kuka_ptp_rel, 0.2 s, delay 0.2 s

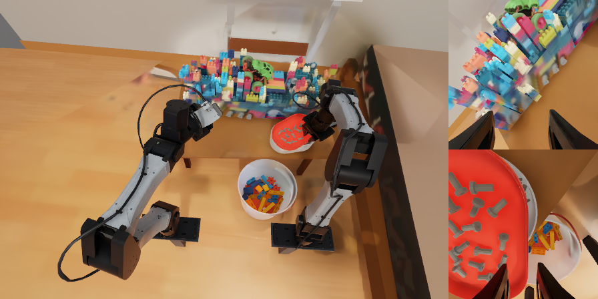R joints -7 102 83 -66 -5 47, 344 -259 120, 8 7 -99, -80 -58 -11, 26. L joints -14 54 44 -15 8 40, 318 123 260, 84 -36 -41, -54 -64 -54, 47. Camera -179 37 891, 50 2 -87, 6 -100 1

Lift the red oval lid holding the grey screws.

R: PTP_REL {A1 -0.22, A2 -0.17, A3 -2.81, A4 2.93, A5 -0.09, A6 0.26}
R: GRIP(26.2)
L: GRIP(45.9)
